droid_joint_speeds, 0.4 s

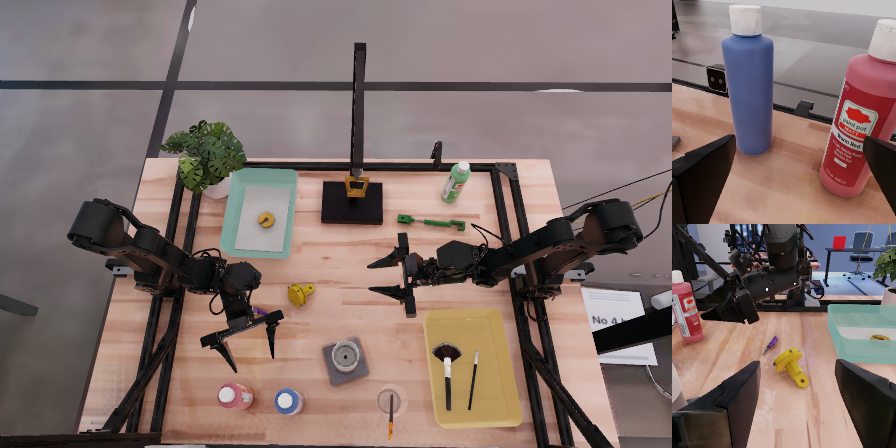R joints 3 88 22 56 0 0, -19 -57 160, -4 98 -18, 100 4 1, 45. L joints -8 92 15 47 57 23, -189 203 99, -90 -34 -27, -36 93 3, 79. Camera -296 12 1025, 43 2 -90, 1 -100 -1

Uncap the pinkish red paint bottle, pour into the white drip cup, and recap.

[0.00, 0.00, 0.00, 0.00, 0.00, 0.00, 0.42, -0.02, 0.06, -0.05, 0.10, 0.10, 0.04, 0.00]
